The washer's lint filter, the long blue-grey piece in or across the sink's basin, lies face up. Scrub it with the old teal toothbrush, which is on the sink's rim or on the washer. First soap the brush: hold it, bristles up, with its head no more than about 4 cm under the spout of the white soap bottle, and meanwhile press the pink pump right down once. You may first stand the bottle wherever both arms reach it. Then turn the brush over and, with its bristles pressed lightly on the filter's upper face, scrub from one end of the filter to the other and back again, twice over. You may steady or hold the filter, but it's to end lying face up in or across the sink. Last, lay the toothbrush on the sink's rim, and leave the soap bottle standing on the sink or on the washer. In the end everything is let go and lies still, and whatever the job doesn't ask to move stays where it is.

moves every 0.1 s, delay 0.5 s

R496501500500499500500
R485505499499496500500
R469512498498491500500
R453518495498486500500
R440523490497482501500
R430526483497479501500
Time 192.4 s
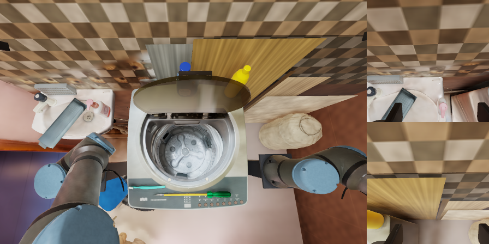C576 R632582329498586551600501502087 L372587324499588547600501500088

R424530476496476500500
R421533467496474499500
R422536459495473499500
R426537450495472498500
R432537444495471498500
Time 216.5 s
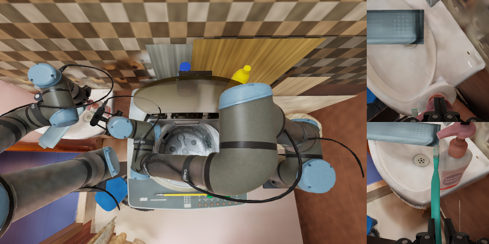C576 R407690298448580529543495590015 L378678321478597514552500585000

L501502500
L501502500
L501502499
L500500500
hold
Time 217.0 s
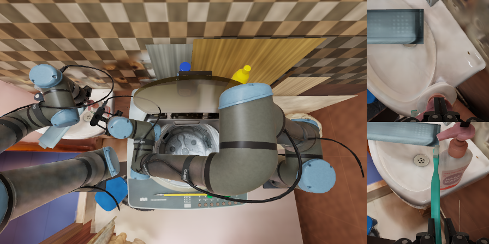C576 R407690298448580529543495590015 L378679321478597514552500585000

L500499500
hold
hold
hold
hold
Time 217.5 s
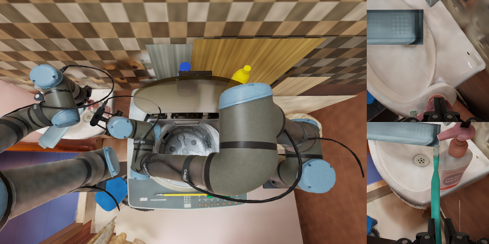C576 R407690298448580529543495590015 L378679322478597514552500585000

L501488500
L502477499
L507466496500500500540
L512465493500500500540
L517463490501500500540
L518464490501500500540
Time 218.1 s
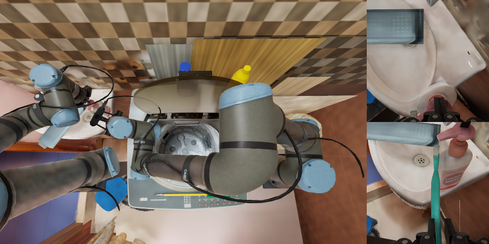C576 R407690298448580529543495590015 L378679321478597514552500585000

L512477493500500500540
L504490498500500500540
L499499500500500500538
L500499501500500500526
L500499500500500500514
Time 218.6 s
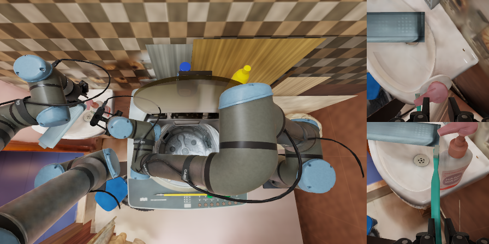C576 R407690298448580529543495590015 L384663318478597514552499585037

hold
hold
hold
hold
R504493496506495499490
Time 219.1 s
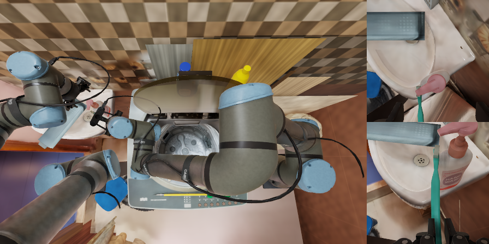C576 R407690298448580529543495590015 L385660317478597514552500585087

R508486493511489498490
R513476490515484497490
R515472490515484496490
R518469490515484496490
R519468490515484497490
R519467490515484497490
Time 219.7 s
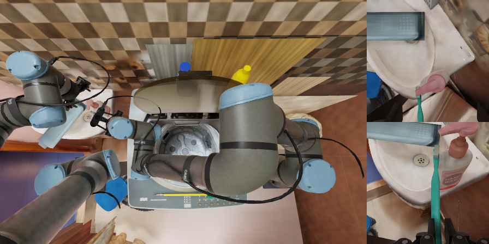C576 R408689297448580531539491591015 L385660317478597514552499585087

R519467490515484497490
R519467490515484497490
R520467491515484497490
R519467490515484497490
R519468490515484497490
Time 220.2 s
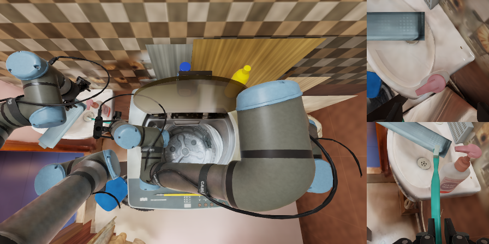C576 R416675292443574535511464593015 L385660317478597514552500585087

R519468490515484497490
R519468490515484497490
R519467490515484497490
R520468490515484497490
R513479494510491498490
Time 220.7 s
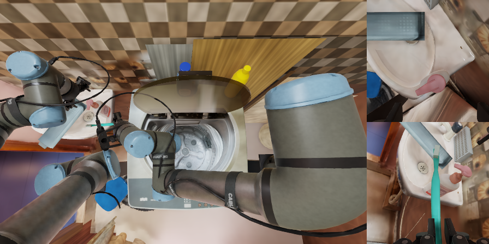C576 R425661288438569537486443581015 L385660317478597514552499585087

R505491497504496499490
R500499500
hold
hold
hold
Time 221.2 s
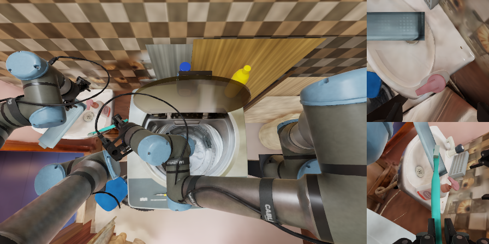C576 R433647284432564537465428560015 L385660317478597514552500585087

hold
R500499500515486492490
R500499500530472484490
R500499499540463479490
R500500499540463479490
R500501499540463478490
R500502500540462478490
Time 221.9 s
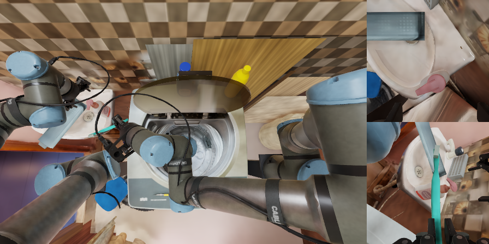C576 R433647284432564537461427556015 L385660317478597514552500585087

R500502499540462478490
R500502499540462478490
R500503500540463478490
R500502500539463478490
R500502500525476486490
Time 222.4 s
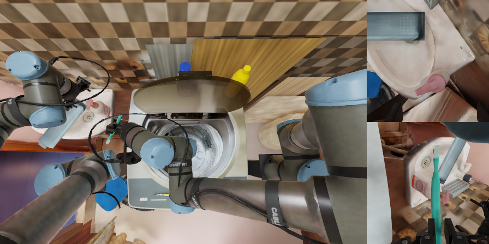C576 R433646284433564537427434480015 L385660317478597514552500585087

R501502500510490494490
hold
R501502500
hold
hold
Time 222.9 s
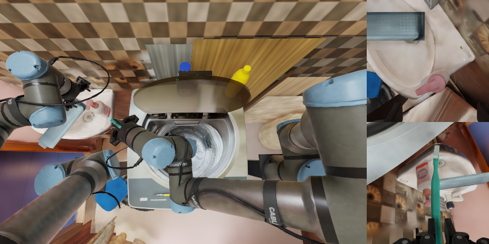C576 R433646284433564537450498413015 L385660317478597514552500585087

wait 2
L502502498499500499500
L508507493496501496500
L517514486491503491500
L526519478487504486500
L533520472484504482500
L541517465482504479500
L546512462481503475500
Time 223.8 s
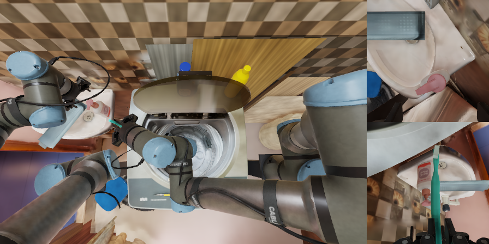C576 R433647284433564537450498413015 L385660317479597513552500585087

L551504460480502473500
L552495461481499471500
L552486464482498472500
L549480469483496473500
L545475476485495475500
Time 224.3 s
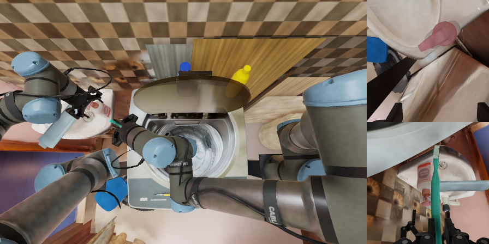C576 R433647284433564537450498413015 L402669302509599487559506581087

L539473482487494477500
L531474489490494481500
L523479493492495486500
L514487497495496492500
L506494499498498497500
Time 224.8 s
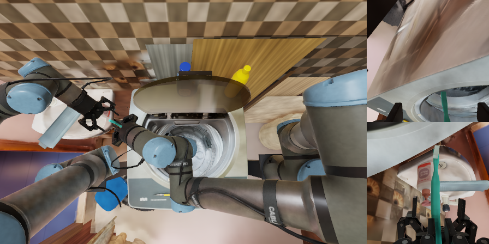C576 R433647284433564537450498413015 L423664287547580463558504581087

hold
hold
hold
hold
L500500500500500500460
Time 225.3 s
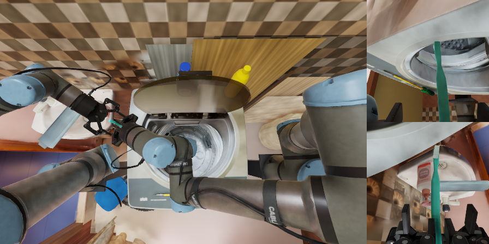C576 R433647284433564537450498413015 L435654282567561458552502586087

L500501499500500500460
L500501499500500500460
L500501499500500500460
L500500500500500500460
L500500500500500500460
L500500500500500500470
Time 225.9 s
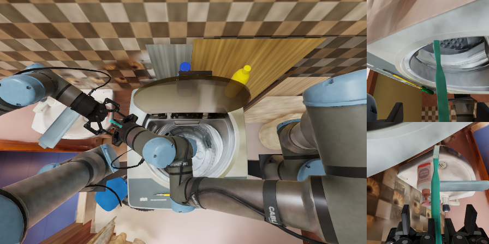C576 R433647284433564537450498413015 L435654282567561458552502586071

L500500500500500500484
L500500500500500500484
L500500500500500500484
hold
hold
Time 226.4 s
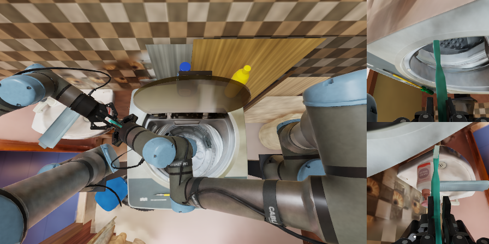C576 R433647284433564537450498413015 L435654282567561458552502586016

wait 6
R500500500500500500526
R500500500500500500526
R500500500500500500526
R500500500500500500515
hold
hold
hold
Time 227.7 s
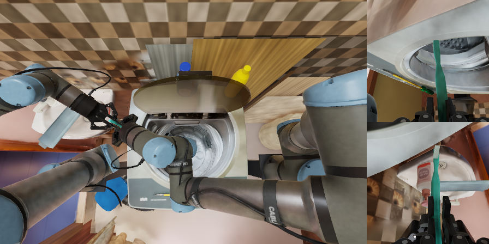C576 R433647284433564537450498413020 L435654282567561458552502586016

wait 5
R509489495500500500516
R519477489500500500516
R526467485500500501531
R526466485500500501518
R525467486500500501531
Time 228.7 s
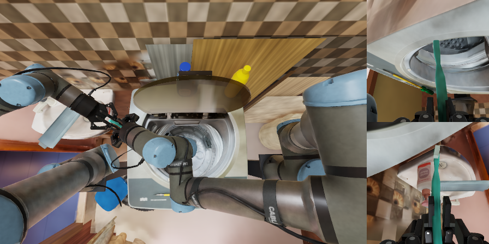C576 R433647284433564537450498413040 L435654282567561458552502586016

R525466485500500500518
R516478490500500500515
R507489495
hold
hold
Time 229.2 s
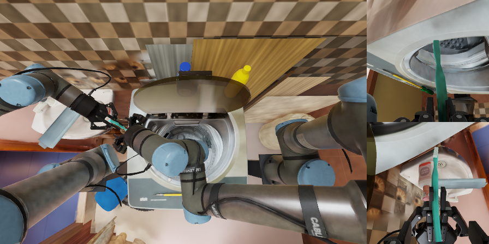C576 R444635278433564537450498413072 L435654282567561458552502586016

L498502500500501501490
L490509502502501504490
L479518504505502508490
L467526507508503513490
L456531510510503517490
L445534513512503521490
L436533515513502524490
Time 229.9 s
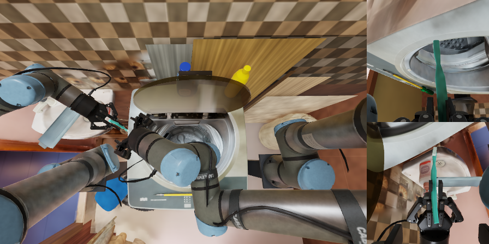C576 R448630276433564537450498413088 L434655282567561458552502585016

L428530516513501528490
L421524516512499530490
L417517515511497531490
L416508513511495531490
L418500509510494531490
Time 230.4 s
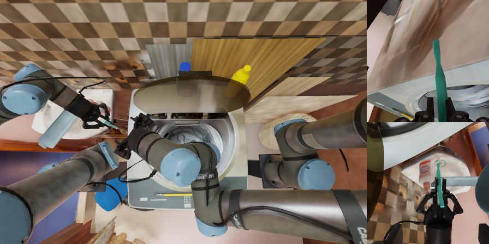C576 R448630276433564537450498413088 L413669287544584468555503583016

L423492504509493530490
L431486499507492528490
L441482496506492524490
L452482494505493520490
L465485494504494515490
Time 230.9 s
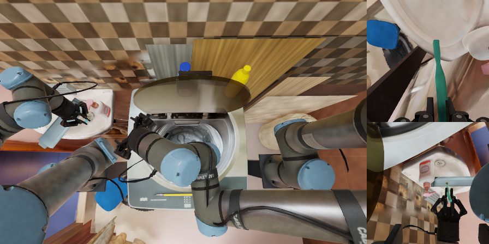C576 R448630276433564537450498413088 L375676294499599487547512587016

L479490495502496509490
L491496498501498504490
L498499499
hold
hold
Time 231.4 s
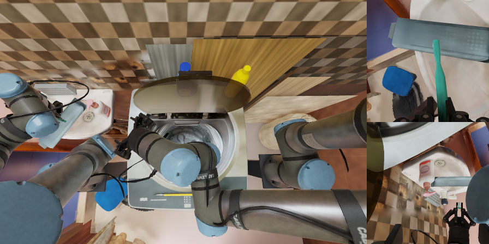C576 R448630276433564537450498413088 L349669293464593494531518593016

hold
hold
L499503502500501499490
L497510507500505497490
L493521514500510495490
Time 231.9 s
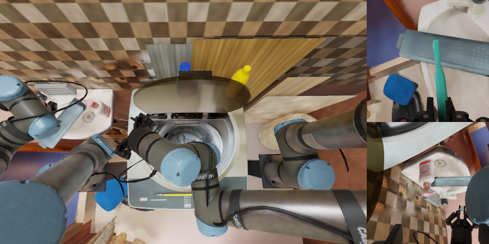C576 R448630276433564537450498413088 L347668293461592494529518594016

L490532520500515493490
L488540523500518491490
L488545524501521490490
L488547523503523491490
L489546521504524492490
L491543518505524494490
L493538514505522495490
L495532511505519497490
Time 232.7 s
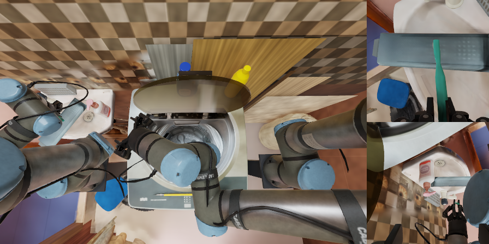C576 R448630276433564537450498413088 L343683302471596503552513584016

L496524508505514498490
L498515505503509499490
L499506502502504500490
hold
hold
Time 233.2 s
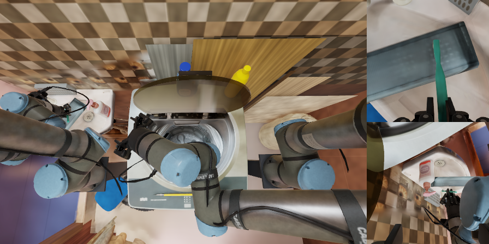C576 R448630276433564537450498413088 L339701310484597518580502561016

hold
hold
L500502500
L500502500
L500503500499499500490
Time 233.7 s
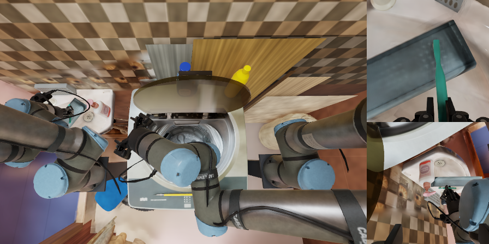C576 R448630276433564537450498413088 L338705311486597522584500554016

L501502500
L501503500
L501503501
L500503501
L500502501
L500502500
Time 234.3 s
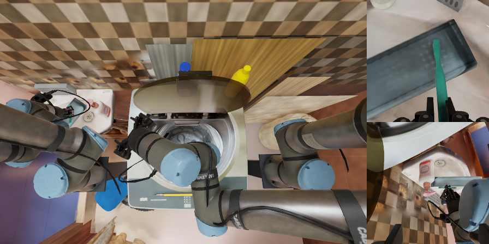C576 R448630276433564537450498413088 L338706311486597521584500555016

L500502500
L500503500
L500502500
L500502500
L500502500
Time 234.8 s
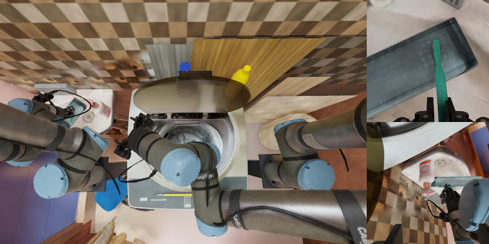C576 R448630276433564537450498413088 L339707311486597521584500555016

L500503500
L500503500
L500503500
hold
L500502500
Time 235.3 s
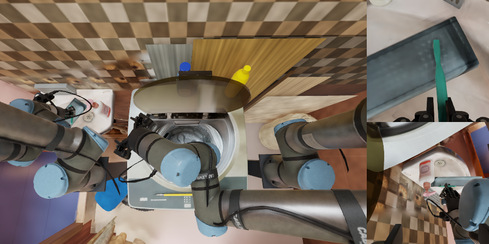C576 R448630276433564537450498413088 L339708311486597521584500555016

L500500500
hold
hold
hold
hold
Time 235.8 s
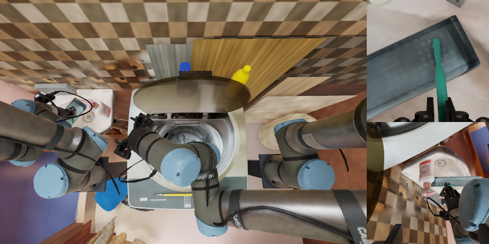C576 R448630276433564537450498413088 L339709311486597521584500555016

L501500503
L502500504
L503500505500501500490
L503500504
L503501504499502499490
L502500504
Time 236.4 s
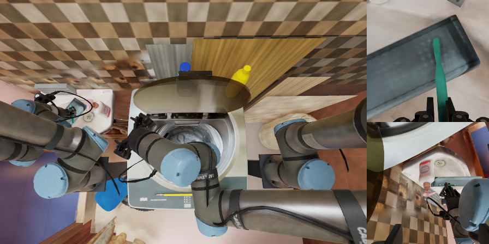C576 R448630276433564537450498413088 L339709311486597521584500555016

L502500504
L502500503
L502500503
L501501502
L502501502500501500490
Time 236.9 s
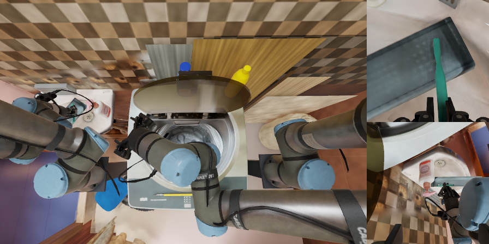C576 R448630276433564537450498413088 L340709313487597521585500553016

L502501502
L502500502
L502501502
L501501502
L501501503500501499490
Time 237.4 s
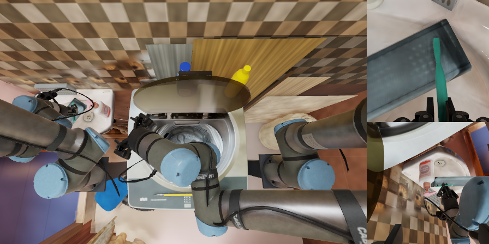C576 R448630276433564537450498413088 L340709314487597521585500553016

L501500502
L502500502
L502500502
L501500502
hold
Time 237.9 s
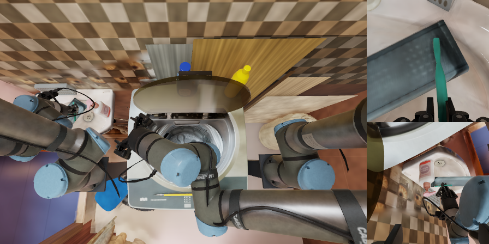C576 R448630276433564537450498413088 L341709315487597521585500552016

hold
hold
hold
L497500494499499500490
L494500489498498500490
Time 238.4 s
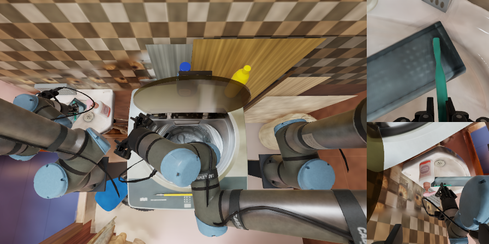C576 R448630276433564537450498413088 L342709316488597521586499552016

L492500485498497499490
L493500485499497499490
L494500487499497499490
L494499487
L492499487498497499490
L492499485499497499490
L492500486499496499490
